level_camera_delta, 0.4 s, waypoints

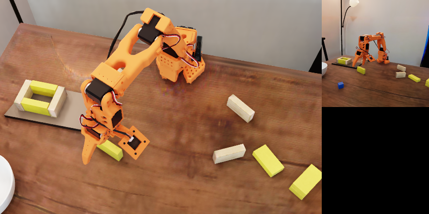R -104 646 335, 0 100 2, 57 -2 82, 66. Camera 700, 0 84 54, 100 0 0

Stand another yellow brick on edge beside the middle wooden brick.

R499514500500500500460
